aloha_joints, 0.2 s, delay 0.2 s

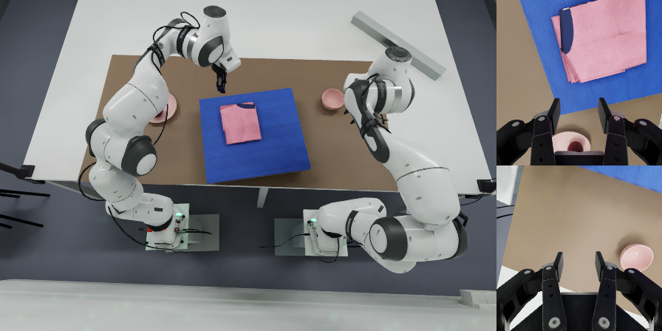R joints 10 -33 -9 -131 -5 99 -112, 385 -415 301, 0 0 -100, 90 43 0, 47. L joints -9 10 -27 -87 4 94 59, 522 115 290, -4 2 -100, -100 4 4, 50. Camera -146 -24 1179, 33 2 -94, 4 -100 0
[-0.152, 0.166, -0.478, -1.525, 0.076, 1.639, 1.036, 0.57, 0.175, -0.570, -0.165, -2.280, -0.090, 1.732, -1.948, 0.54]

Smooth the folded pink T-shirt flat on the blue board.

[-0.143, 0.145, -0.479, -1.579, 0.043, 1.690, 1.045, 0.57, 0.175, -0.570, -0.165, -2.280, -0.090, 1.732, -1.948, 0.53]
